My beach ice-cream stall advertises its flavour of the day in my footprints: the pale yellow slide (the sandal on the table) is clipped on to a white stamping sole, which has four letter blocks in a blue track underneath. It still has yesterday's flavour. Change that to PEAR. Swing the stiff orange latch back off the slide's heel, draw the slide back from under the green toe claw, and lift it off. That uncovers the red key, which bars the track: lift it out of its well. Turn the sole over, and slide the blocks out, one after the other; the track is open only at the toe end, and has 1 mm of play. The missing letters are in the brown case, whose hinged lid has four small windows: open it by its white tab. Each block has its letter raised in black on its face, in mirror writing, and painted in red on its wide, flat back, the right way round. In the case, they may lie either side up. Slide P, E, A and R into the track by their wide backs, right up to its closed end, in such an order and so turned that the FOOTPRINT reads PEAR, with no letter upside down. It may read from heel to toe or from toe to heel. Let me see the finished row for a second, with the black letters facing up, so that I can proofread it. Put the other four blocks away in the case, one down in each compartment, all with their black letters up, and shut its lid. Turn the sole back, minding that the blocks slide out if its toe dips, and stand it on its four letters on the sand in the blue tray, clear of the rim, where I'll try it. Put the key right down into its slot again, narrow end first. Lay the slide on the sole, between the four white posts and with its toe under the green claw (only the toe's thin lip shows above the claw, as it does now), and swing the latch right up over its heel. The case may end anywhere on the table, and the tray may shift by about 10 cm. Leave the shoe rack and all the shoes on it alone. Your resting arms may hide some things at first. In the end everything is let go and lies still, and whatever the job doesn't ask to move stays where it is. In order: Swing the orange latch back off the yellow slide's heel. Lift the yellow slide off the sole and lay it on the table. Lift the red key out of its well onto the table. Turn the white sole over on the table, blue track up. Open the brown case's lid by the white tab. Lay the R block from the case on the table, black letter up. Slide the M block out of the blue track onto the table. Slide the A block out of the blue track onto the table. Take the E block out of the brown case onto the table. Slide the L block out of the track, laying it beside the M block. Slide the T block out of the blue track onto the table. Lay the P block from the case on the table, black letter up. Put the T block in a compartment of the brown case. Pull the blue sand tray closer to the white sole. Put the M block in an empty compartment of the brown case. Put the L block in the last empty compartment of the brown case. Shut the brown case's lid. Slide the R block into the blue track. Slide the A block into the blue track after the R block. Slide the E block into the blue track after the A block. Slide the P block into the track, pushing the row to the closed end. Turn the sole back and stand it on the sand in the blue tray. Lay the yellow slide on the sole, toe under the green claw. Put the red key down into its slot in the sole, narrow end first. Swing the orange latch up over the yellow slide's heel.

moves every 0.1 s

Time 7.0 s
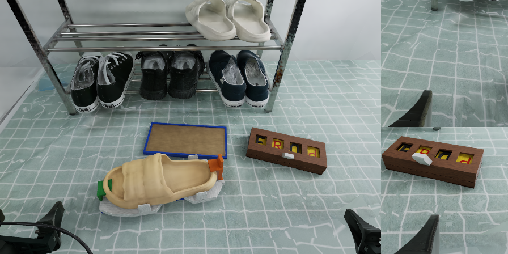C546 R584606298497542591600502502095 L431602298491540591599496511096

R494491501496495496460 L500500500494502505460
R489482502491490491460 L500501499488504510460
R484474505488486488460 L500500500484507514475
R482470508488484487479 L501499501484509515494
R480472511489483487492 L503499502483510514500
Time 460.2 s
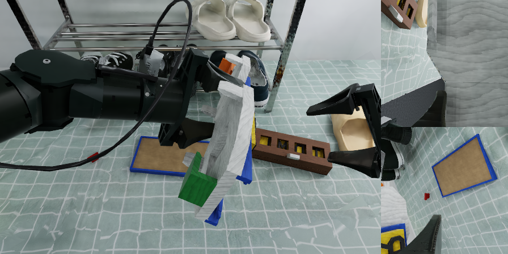C546 R556578320437564544550577461093 L516561318589536527533407513076

R536524518502499481500 L505511507510511511490
R534523518502500482500 L504511507509510510490
R536524519502500482500 L503513508509510511490
R538524520502500481500 L502514509509511511490
R536522519502500482500 L502513508508510511490
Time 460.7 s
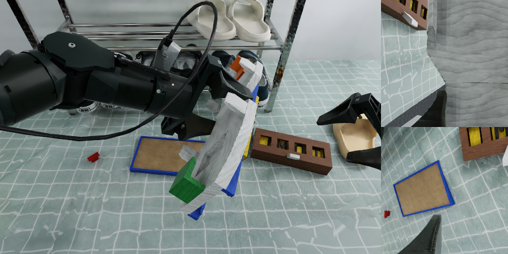C546 R569588326452577543568563463093 L518566321587546518548412494076

R537523520503500481500 L500514509508511511490
R539524521503500480500 L499516509508511512490
R537522519503500481500 L499515509508510511490
R538521520503500481500 L497517510508511511490
R540522520503500480500 L496518512508511511490
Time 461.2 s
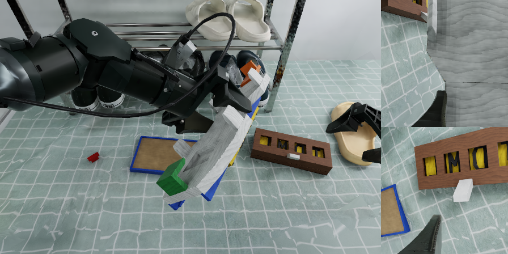C546 R582597331470585543581547464093 L518571324582557509557421477076

R537520519503500481500 L495517511507510511490
R538521520503500481500 L494519512508511511490
R540522520503499480500 L493520512509512511490
R536520519503499482500 L493518511508511510490
R537520519503499481500 L492518512509511510490
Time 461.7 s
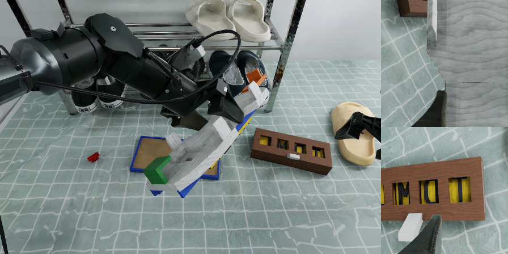C546 R595606337489589544590528466093 L516578328574567503562433459076

R539521520503499480500 L492519512509512510490
R537519519503499481500 L492518512509511508490
R537520519503500481500 L491520512510512509490
R538521519503500481500 L490521513511514509490
R531516516503500485500 L492517511509512507490
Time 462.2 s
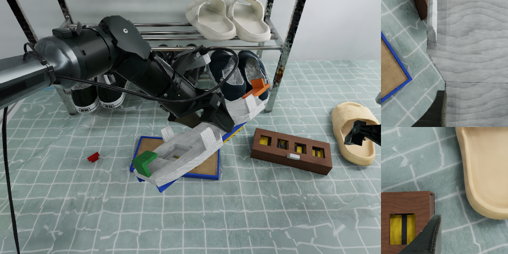C546 R609614343510589545595506468093 L513585332567574500560446441076

R519509511503499490500 L491519512510513507490
R509504506502500495500 L490521513512515508490
R505502504502500497500 L488523514514518508490
R504502503 L487525514514520508490
R503502503 L486525513514520508490
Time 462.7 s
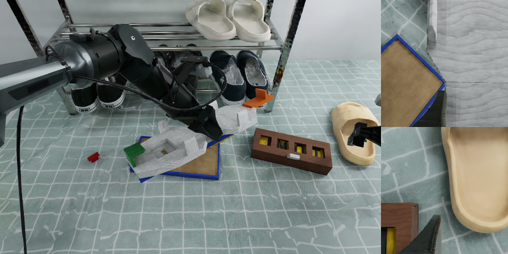C546 R612616344514588546595501469093 L509594337561580499548463421076

R503502503 L486525512514521507490
R502501502 L486524511513521507490
L486524511513522507490
L486524511512522507490
L485525510512522507490
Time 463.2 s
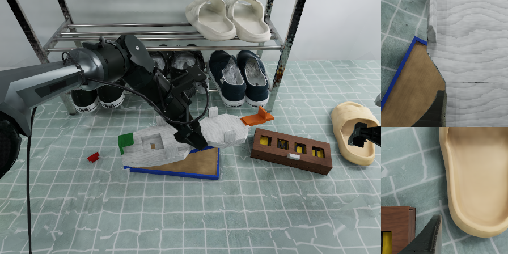C546 R612616345515587547595500469093 L505603341554584497524481405076

L484525510511522506490
L485523508510521506490
L488517506507516505490
L489515504506514504490
L490513503505512504490
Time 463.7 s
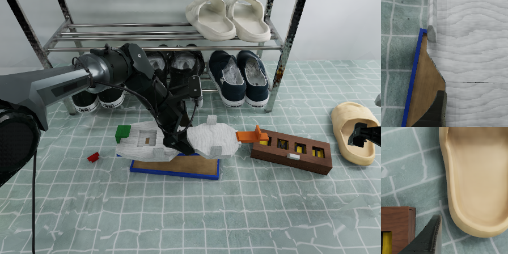C546 R612616345515587547595500469093 L501610344549587494501493400076

L490513503505511503490
L491512503504510503490
L492510503503508503490
L492510502503508503490
L491510502502508503490
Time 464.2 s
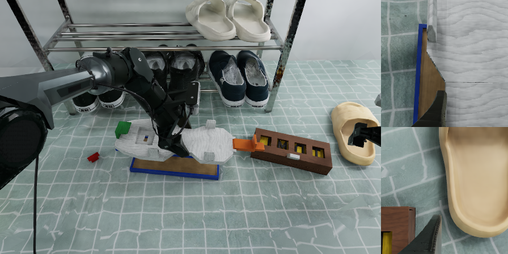C546 R612616345515587547595500469093 L499613346547588493489498401076

L491510502502509503490
L493508501502506503490
L494506500501504503490
L495504499
L496503499
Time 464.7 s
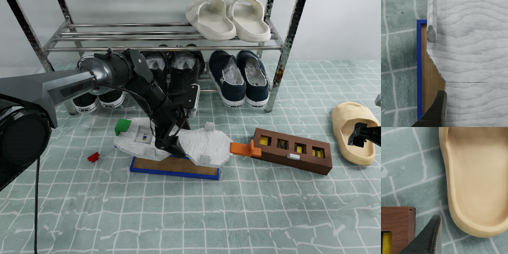C546 R612616345515587547595500469093 L498615346545589493484500401076

L496503499
L497503499
L497503499
L498502499
hold
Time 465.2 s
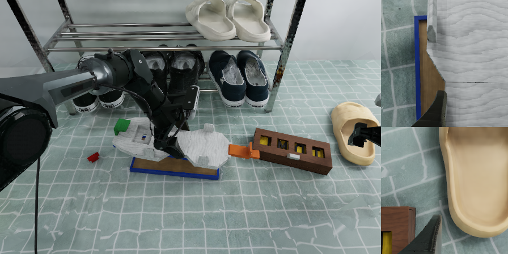C546 R612616345515587547595500469093 L497616346544590492483500401076

hold
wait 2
R504506514 L502506499499499499490
R508511527500499500500 L503511499499499498490
R512512536 L504515499499499497490
R510507531 L505514499499499497490
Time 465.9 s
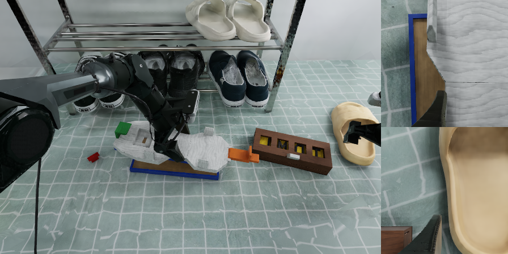C546 R614621351515588545595500470093 L497618345544589490482498402076

R509507526503499500500 L506515500499498496490
R509509522 L506515501499498496490
R508507518 L505513500499498496490
R506507513 L503511500499498497490
R505507509 L502509501500498497490
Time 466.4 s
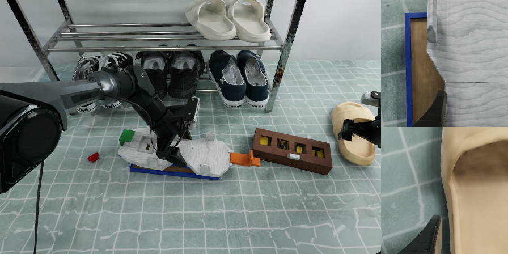C546 R616626357514588546596501471093 L498623345547588490482498402076

R505507507 L502507501500498497490
R504504506 L501506501
R503503505 L501504500
R503504505 L500505500
R503506504 L500505500
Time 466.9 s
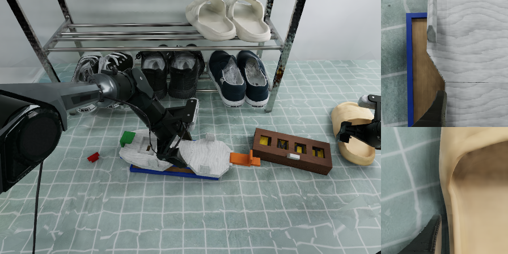C546 R616629359514587547596501471093 L499624345549587490482499402076

R503506504 L499506500
R503505504 L499506500
R502503503 L499506500
R502501502 L499506500
R502500501 L499506500
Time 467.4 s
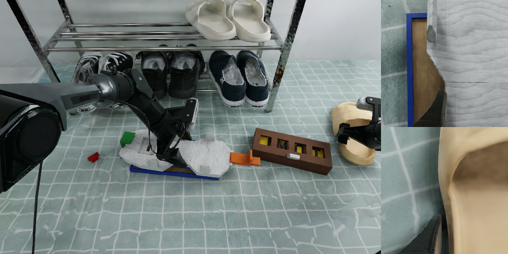C546 R617631360514587547596501471093 L499624345550586490482499402076

L499505500
L499505499
L499505498
L499504499
L499504499
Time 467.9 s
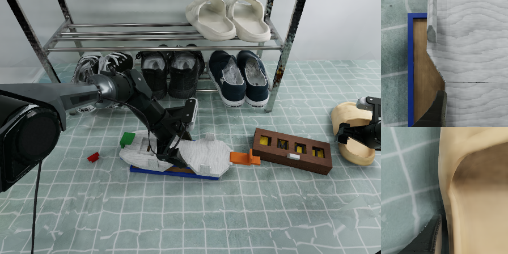C546 R617631360514587548596501471093 L499624345550586491483499401076

L499504498
L499504498
L499503499
L499503499
L499503499
L499503499
L499503499
L500503499
L500502499
L500502499
L500502499
L500502499
L500502499
L500502499
L500502499
L500502499
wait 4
R500500500500499500467 L499501500499500500520
R500500500500499500467 L499501500499500500520
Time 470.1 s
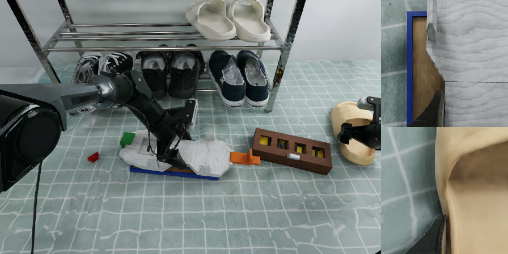C546 R617631360514587548596501470086 L498626345550586490484498401086

R499500500499499500474 L500500499500500500514
R499500500499500500475 L501491501
R499500500500500500476 L501489502503502499500
R499500500500500500476 L501490502502502499500
L501490502502502499500
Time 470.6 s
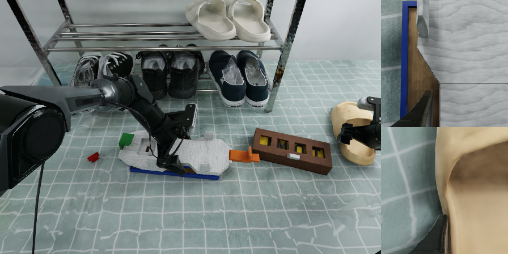C546 R617631360514587548596501471084 L498628345549586489485497401094

L501491502
L501492503
L500479503
L500467502
L499458501
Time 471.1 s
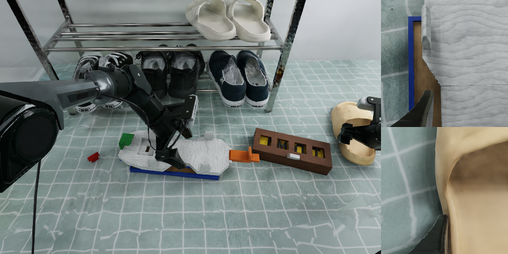C546 R617631360514587548596501471084 L498620345550586490482499402094

L499469500
R499485499500499500490 L496480501500497500500
R499470497500498500490 L493488501499496501500
R499461497 L492490502499496501500
R498461492501492498490 L480494505499491502500
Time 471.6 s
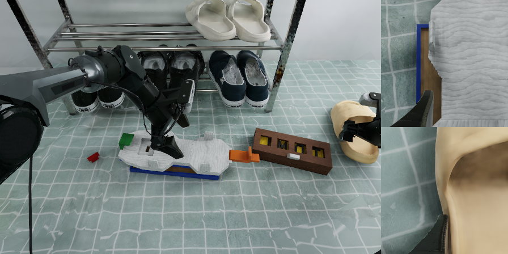C546 R616627358512588545596501472084 L497612346550586492485499401094

R498465487502487498490 L468496509499487504500
R498473484502485498490 L464500510498485504500
R495477481501484499490 L460503510498483504500
R493479479501483499490 L459504509499482504500
R494480481501484499490 L463504507499484504500
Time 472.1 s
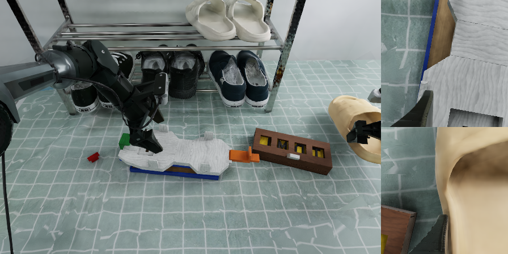C546 R613617351502589546600500495084 L481610349546589499505496400094

R494479481501484499490 L461504507500483504500
R493479480502483499490 L459506505499483504500
R493480481502484499490 L462506504499484504500
R492480480502484499490 L461508503499483504500
R492479479501483499490 L460509501499482504500
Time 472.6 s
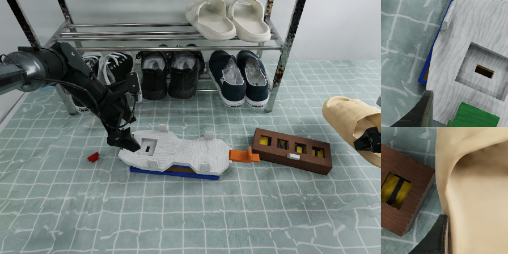C546 R610611343492589545598500518084 L465611350540591507527496404094

R493481481501484499490 L463509501500484504500
R490482481501484499490 L461510500500483504500
R487482481501483500490 L460512498500483504500
R486483483502484500490 L462512498499484504500
R480486483501484500490 L461513495499483504500
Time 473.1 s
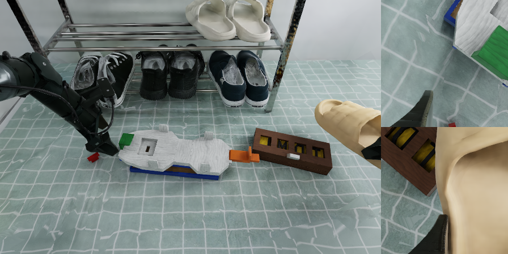C546 R606606336483589541592499538084 L451614349534593514546496411094

R475488484501483500490 L460513493500483504500
R474489486501483500490 L462513492500483504500
R467492486501481500490 L466512492500485504500
R460493486501480500490 L470511492500487503500
R465495489501483500490 L477509493500490502500
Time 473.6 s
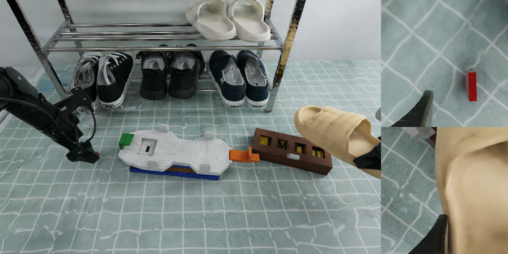C546 R594604330474590535580500560084 L436619345526595519564498423094

R463495490501483500490 L486506497500493502500
R460496491501481500490 L494504500500496501500
R465496492501483500490 L497503501
R463496496501482500490 L498503501
R460496500501481500490 L498503501
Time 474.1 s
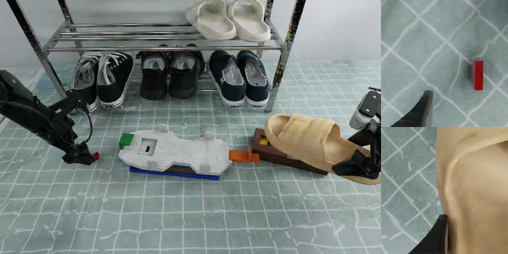C546 R579604327466590527563500577084 L433619345524595520566498425094

R465495502501484499490 L498503501
R464495507501483500490 L498502500
R462496510500483500490 L499502500
R466497511500484500490
R466497512500484500490
